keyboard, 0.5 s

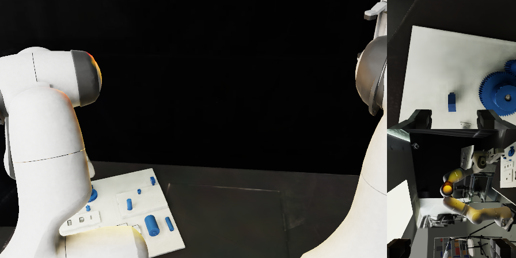R 370 265 775, -92 11 -37, 10 99 4, 78. L -411 818 893, 1 100 -2, 87 0 49, 44. Camera 880, 0 54 84, 100 0 0

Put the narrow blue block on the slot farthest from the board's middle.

L> d1 r1 w2 z2
